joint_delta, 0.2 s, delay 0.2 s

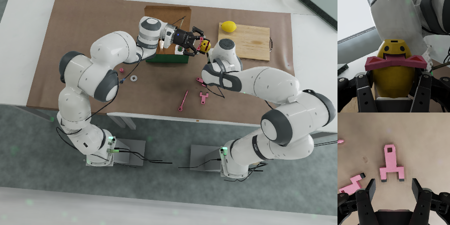R joints 35 -8 -10 -147 3 138 -39, 386 -208 43, -5 5 -100, 88 -46 -7, 67. L joints -49 21 16 -106 -101 96 146, 450 -151 276, -31 -95 0, -89 29 -34, 59. Camera -141 -8 1182, 26 1 -97, 8 -100 1

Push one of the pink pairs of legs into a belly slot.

R501497525479441532534499 L500501499501500502501460
